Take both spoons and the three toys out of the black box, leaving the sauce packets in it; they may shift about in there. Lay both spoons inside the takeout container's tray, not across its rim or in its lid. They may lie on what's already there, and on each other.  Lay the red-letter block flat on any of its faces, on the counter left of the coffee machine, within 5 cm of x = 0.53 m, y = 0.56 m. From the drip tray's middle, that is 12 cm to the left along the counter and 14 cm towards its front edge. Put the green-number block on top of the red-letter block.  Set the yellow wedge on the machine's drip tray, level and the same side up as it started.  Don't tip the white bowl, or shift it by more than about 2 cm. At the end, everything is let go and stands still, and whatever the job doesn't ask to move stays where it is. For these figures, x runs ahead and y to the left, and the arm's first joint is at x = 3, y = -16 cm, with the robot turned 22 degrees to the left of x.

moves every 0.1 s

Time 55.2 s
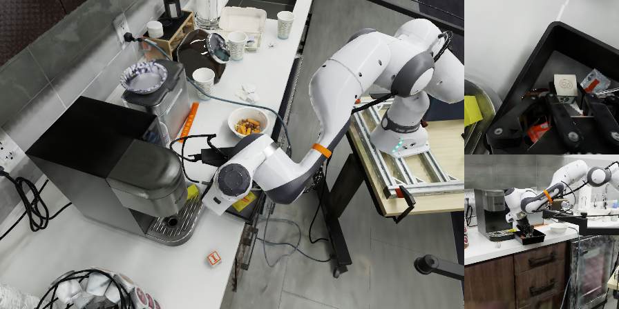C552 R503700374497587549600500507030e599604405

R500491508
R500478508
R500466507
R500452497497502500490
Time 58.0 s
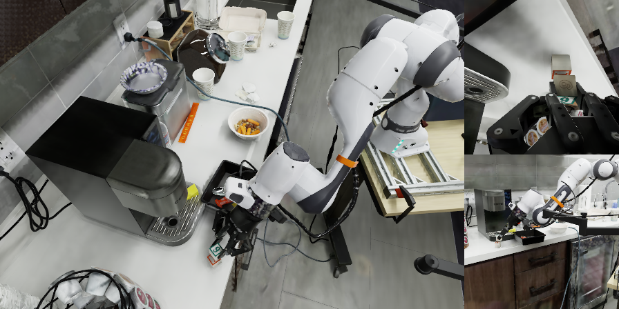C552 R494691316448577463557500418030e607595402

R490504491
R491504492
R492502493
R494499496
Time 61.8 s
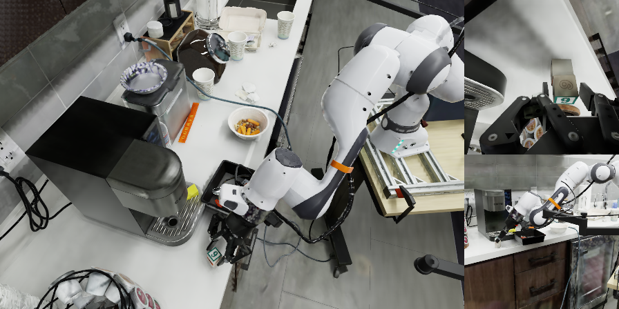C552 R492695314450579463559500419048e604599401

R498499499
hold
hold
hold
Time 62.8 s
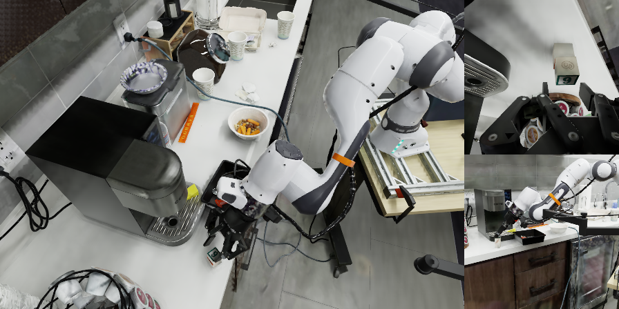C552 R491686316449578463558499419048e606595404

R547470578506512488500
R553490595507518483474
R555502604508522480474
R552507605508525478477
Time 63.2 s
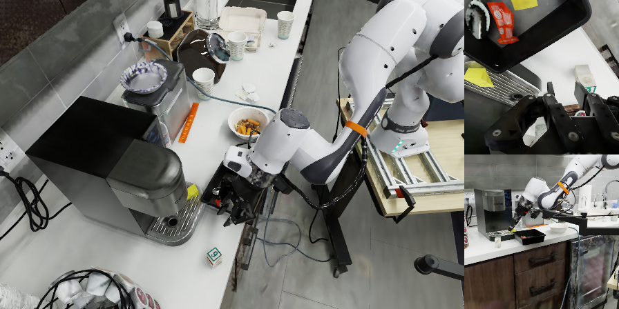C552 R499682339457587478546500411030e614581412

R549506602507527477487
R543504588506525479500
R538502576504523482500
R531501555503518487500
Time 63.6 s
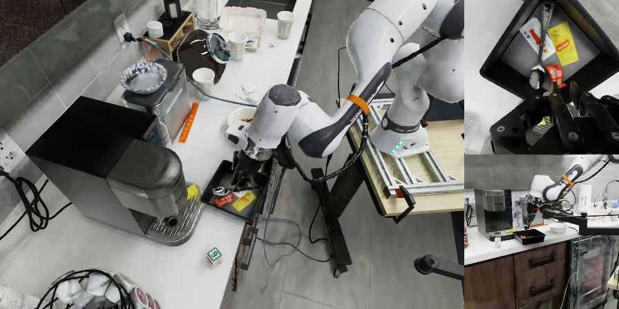C552 R507684365472596494525501403022e620574419

R526501539501514491500
R521500523500510494500
R517500513499507496500
R514499508498506498500
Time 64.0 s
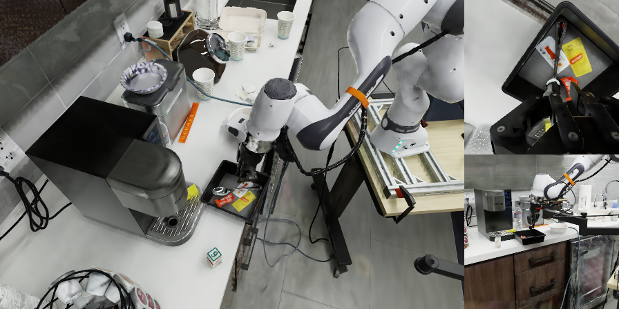C552 R510685371477597497519502402022e621572421

R512498506498505499500
R512497506498505499500
R512497506498504499500
R510497505498504499500
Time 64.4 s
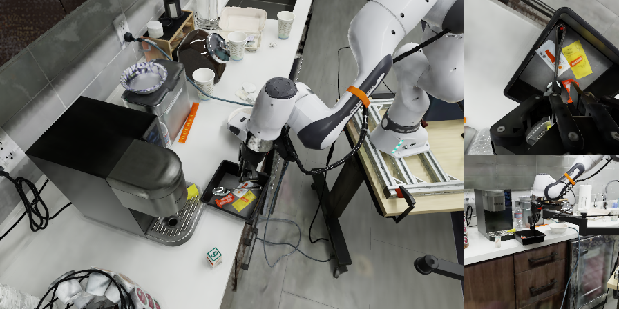C552 R512685372478598497517501401022e622572421

R508497503
R504498501
hold
R499501498
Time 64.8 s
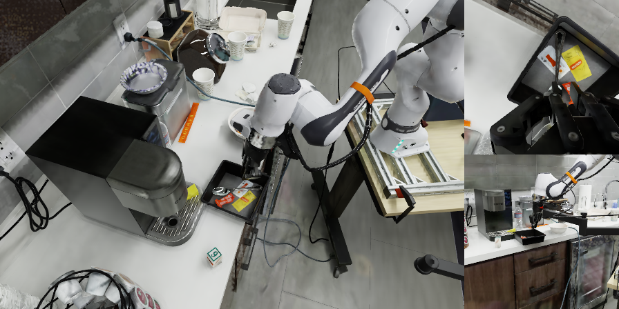C552 R514684373479598497515500401022e624570422

R498502498
R497502499
R497501499
R497501499
R497501499
R497501499
R497502499
R498502499
R498502499
R498502500
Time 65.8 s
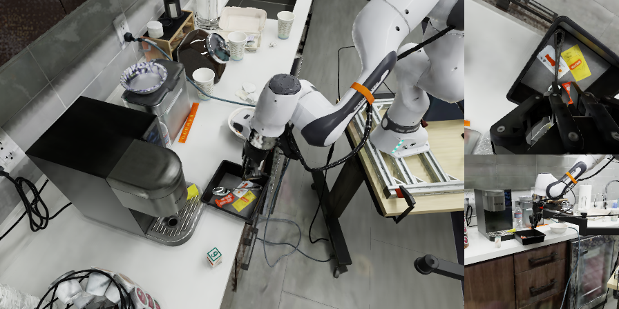C552 R514684372478598496515500401022e624570422

R498501500
R498500500
hold
R498499500
R498499500
R494507498
R490516497500499500500
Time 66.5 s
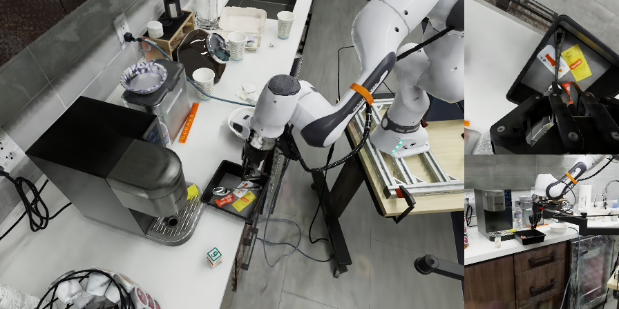C552 R513685372478597496515500401022e623571422

R486526497
R484533497
R485536497
R486536497
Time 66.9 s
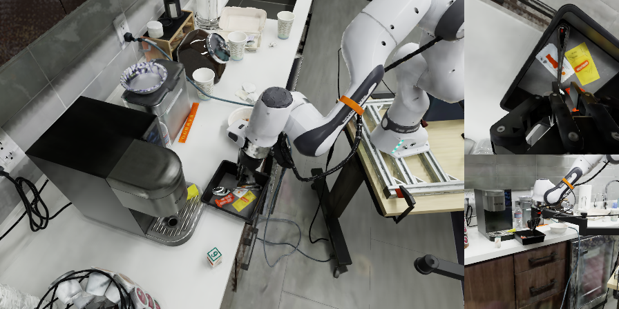C552 R510694372478597497514500401022e618575419

R490530497
R494524498
R497517499
R499513500
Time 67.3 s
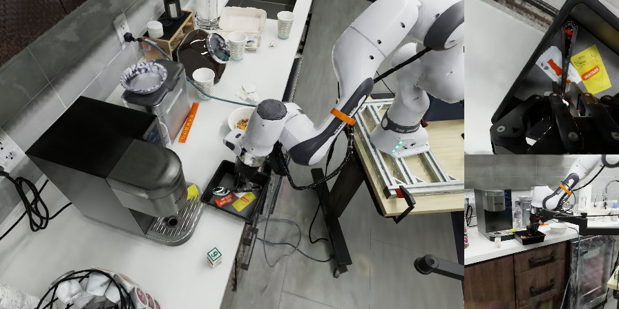C552 R508702372478597497514500401022e614579417

R500507499
R500503499
hold
hold
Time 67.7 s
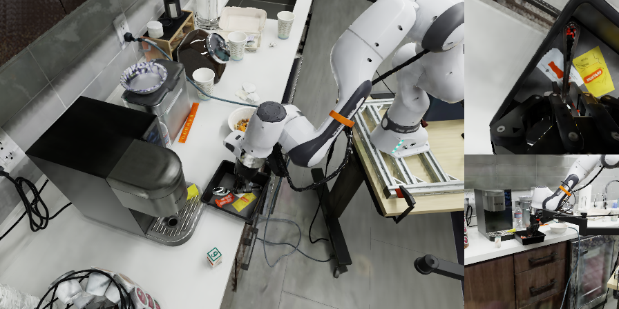C552 R508704372478597497514500401022e613580416

hold
R501499499500498500478
R501500499500498500478
R501500499500499500480
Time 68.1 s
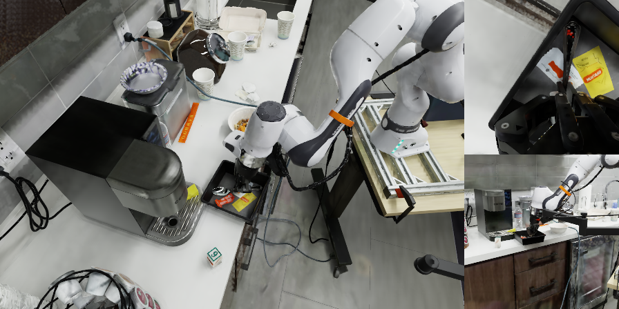C552 R508703372478597497515500401008e613580417

R501500500500499500491
R501500500500500500493
R501500500500500500493
R501500500500500500493
hold
R501490501
R501480501
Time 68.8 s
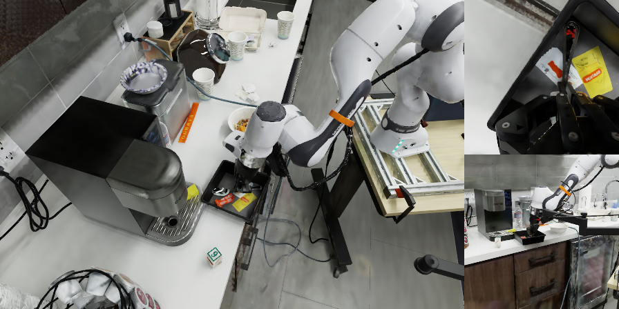C552 R508703371478597496516500401007e614579417

R501455501
R502433502
R507419518
R512414533
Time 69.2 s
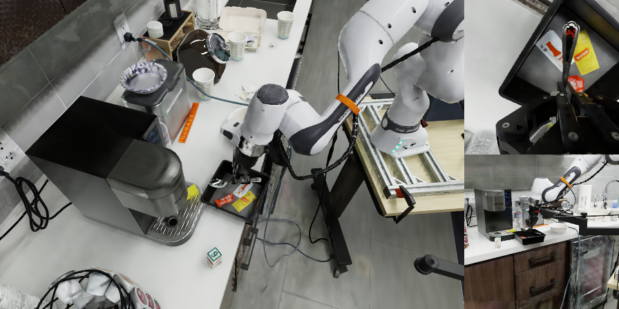C552 R506687372476597495516499401007e619574421

R519429557501502498493
R524446575501503498493
R530465587501504498493
R533476592501503498493
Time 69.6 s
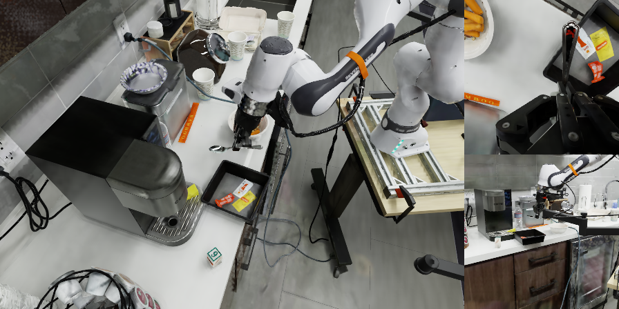C552 R507670392476597497513500401007e629566430

R534483593500503498493
R534486591500503498493
R532489590499503499493
R530492589499503499493
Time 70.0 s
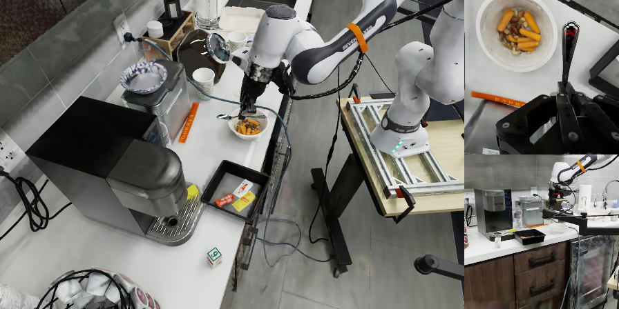C552 R513666421476597499510501401007e638562439

R529494588499503499493
R527496587499503500493
R525497586499503500493
R523497584498503500493
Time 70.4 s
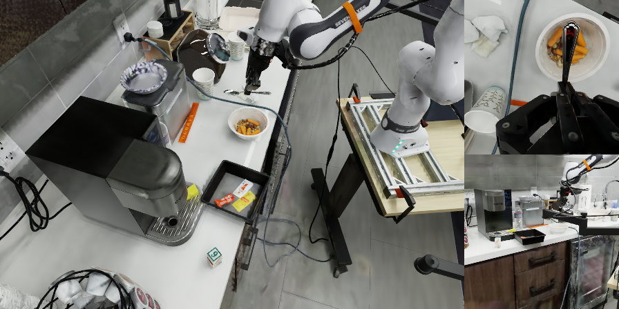C552 R518665450477597500506501400007e644560445

R522497584498503500493
R521498584498503500493
R520498584499503500493
R520498583499503500493
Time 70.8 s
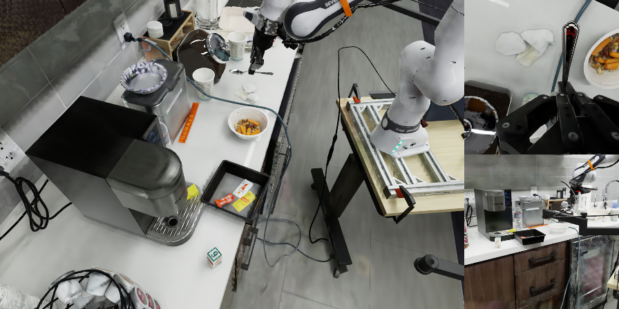C552 R523664477476597500503501400007e646560449

R518497583499503500493
R514496584499503500493
R510498586499503499493
R507500588499503498493
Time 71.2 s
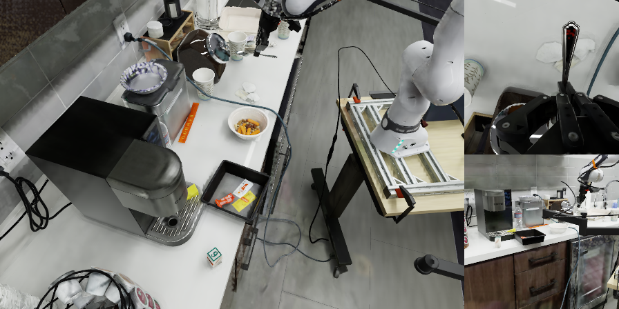C552 R528663504473596500499500400007e645560452

R503504590499503498493
R499506591500503498493
R495509592500503497493
R492511592500503497493
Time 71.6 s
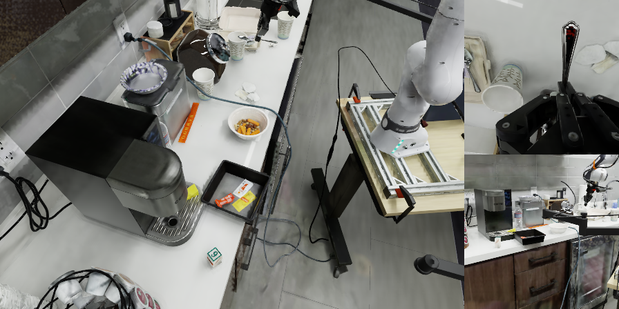C552 R531663530472596501495500400007e635564457

R487513593500503497493
R484514594500502497493
R481515595500502497493
R478516595500502497493
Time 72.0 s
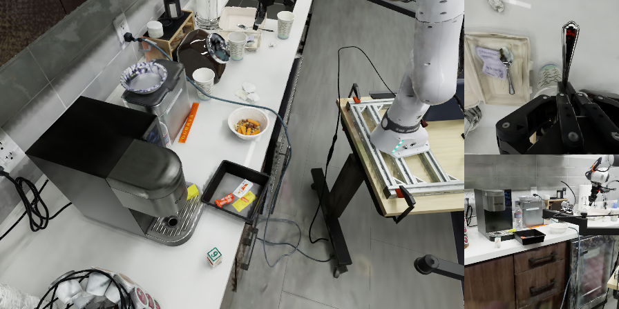C552 R529666558473596502492500400007e621574466

R476517592500502498493
R475517590
R477515579500501498493
R478513569
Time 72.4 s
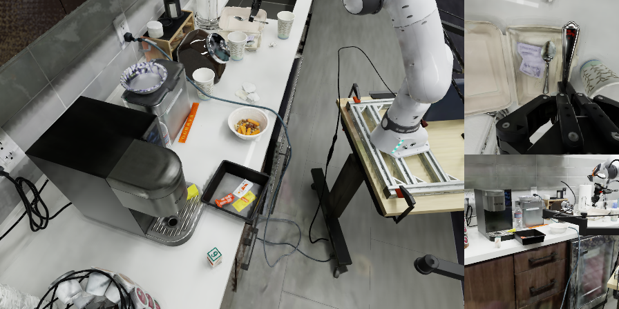C552 R526671583473596503489500401007e611591482

R480509551500501498493
R482506537
R485502521
R487499510
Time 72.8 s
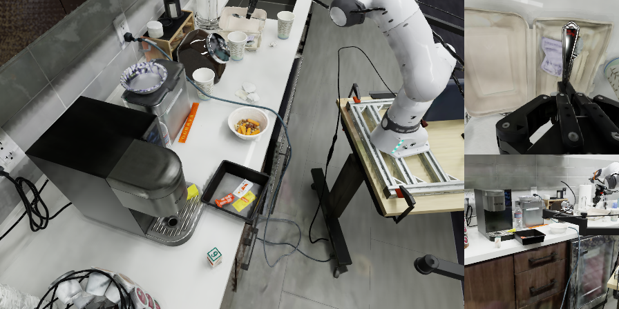C552 R524674594474597503490500400007e609605493

R490497503
R492496499
R495496498
R497496498499503499493
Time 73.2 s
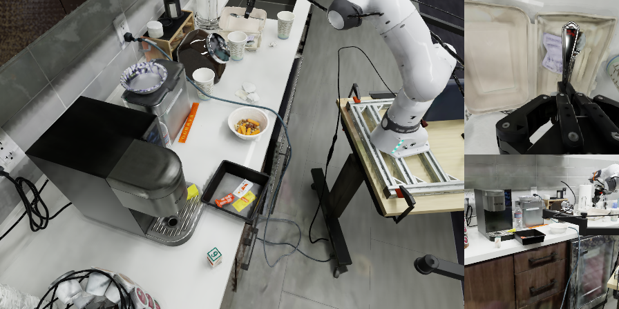C552 R522673594474597503490500401007e608608494

R498497499
hold
hold
R501501501
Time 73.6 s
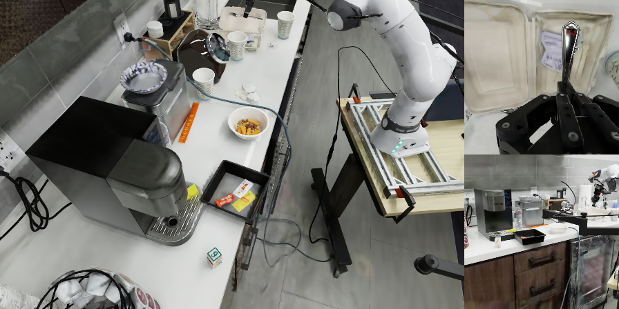C552 R521672594474597503488500401007e608609495

R502501501
R502500501
hold
hold
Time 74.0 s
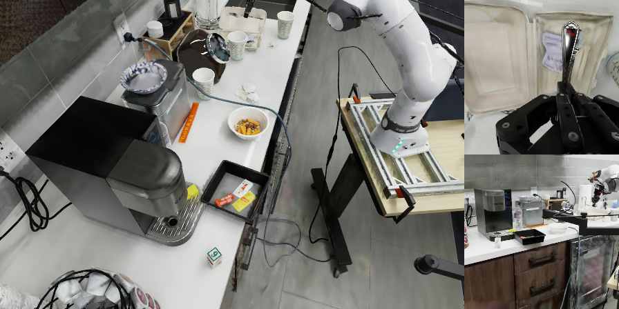C552 R521673595475597503488500401007e608610495

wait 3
R497509499
R493517499
R485535499
R478549500500500499493
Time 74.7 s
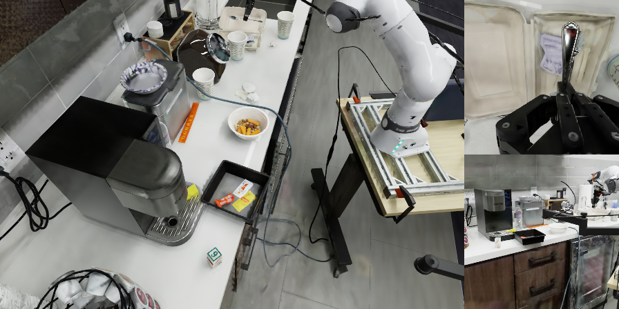C552 R520678593476597502488499401007e607613496

R476555502
R477554505
R484546508
R490537510502501502493
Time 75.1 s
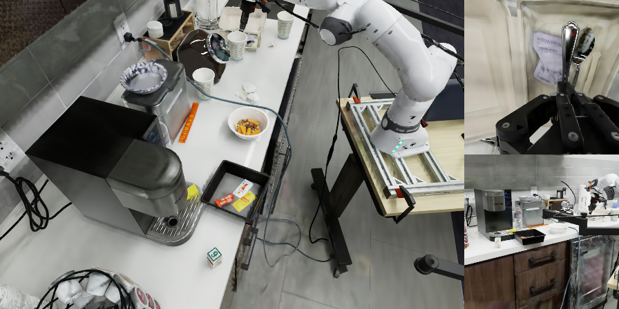C552 R515694592479598501489498401007e605624498

R495525509502501503493
R497516507502501503493
R498510504502500503493
R499509501
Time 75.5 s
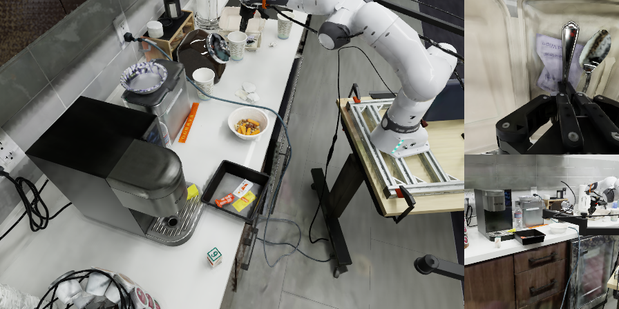C552 R515700593478598502488500401007e605628499

R500507499
R500504498
R500503497
R501502497
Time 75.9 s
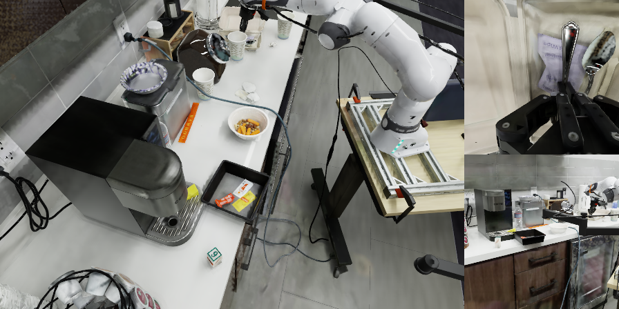C552 R515701594478597503488500401007e605628498

R501502497
R501502497
R503503496499499501521
R506505496498500500521
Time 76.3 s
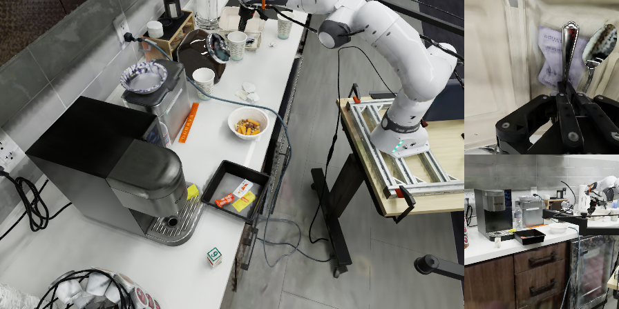C552 R513700594475597504489502401012e604626498

R508507497498501499521
R509509499498501499511
R507508500
R503506500
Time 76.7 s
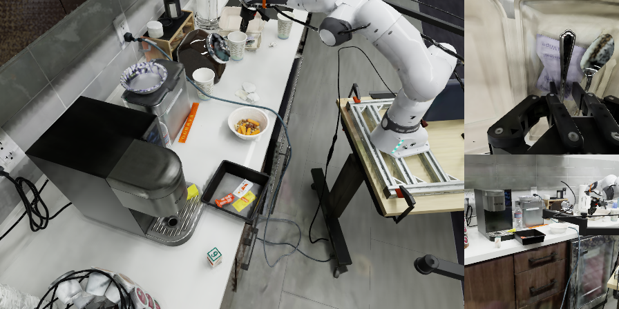C552 R515701593476597503488500401028e604624497

R501502500
hold
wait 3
R500493500
R502485499
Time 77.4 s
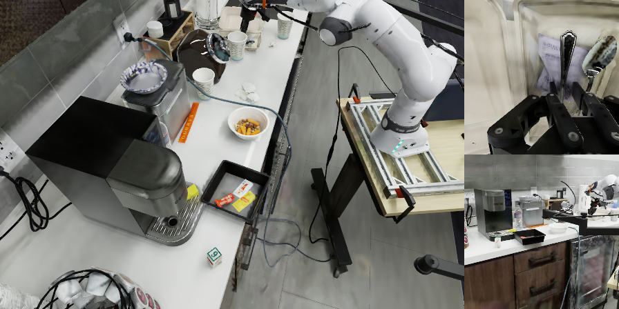C552 R515701593476597503488500401028e604623497

R505465495
R510448490
R518437482
R526433474
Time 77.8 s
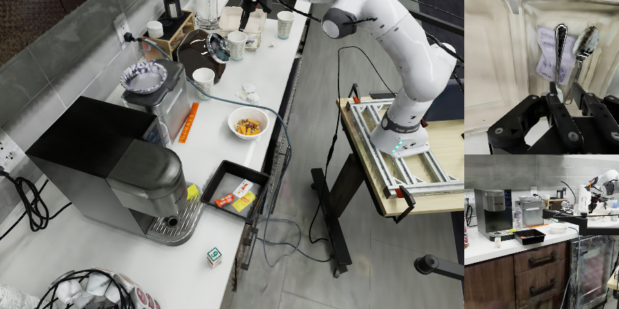C552 R516688592474596504488501401028e605614494

R531443471
R533453470498500497500
R529469475498500497500
R524480481
